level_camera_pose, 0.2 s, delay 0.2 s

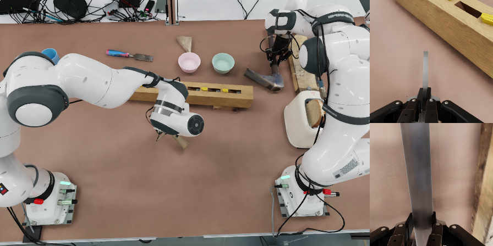R 490 1035 844, 0 97 -25, 100 -1 -4, 33. L -95 1015 482, -39 82 42, 73 0 68, 10. Camera 1073, 1 90 43, 100 -1 0
R622759461500597475600499496033 L476754370461582542573500568010

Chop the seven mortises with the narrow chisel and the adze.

R623764457499595469600499496000 L476754370461582542574501568000
